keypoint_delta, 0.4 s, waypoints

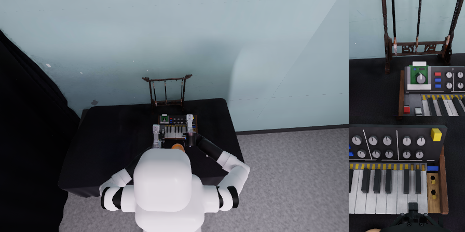R 91 1190 652, 1 82 57, 100 0 -2, 0. L -125 1184 672, 2 43 90, 100 0 -2, 0. Camera 1257, -1 82 57, 100 1 0

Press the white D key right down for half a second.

R501516500500500501500500501 L500500500501500500501500500
